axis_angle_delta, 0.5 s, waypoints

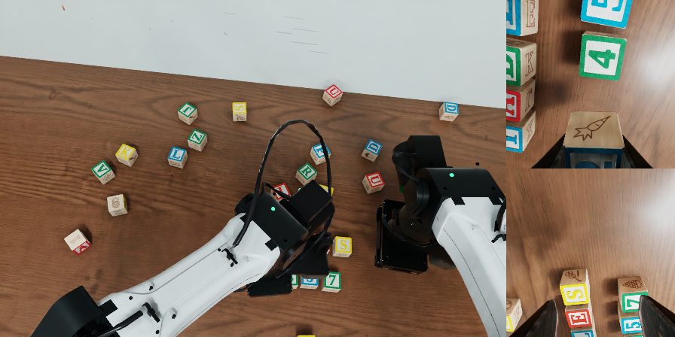R 356 -205 111, 2 1 -100, -100 6 -2, 50. L 306 -12 73, 4 -2 -100, -98 -19 -3, 29. Camera 134 9 777, 46 3 -89, 11 -99 3

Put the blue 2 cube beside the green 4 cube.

right position: 0.0 0.0 0.0; rotation: -0.38 0.86 -0.35 0.1; gripper: 5.0
left position: 0.5 -0.9 0.1; rotation: -0.12 -0.19 -0.98 9.0; gripper: 1.9
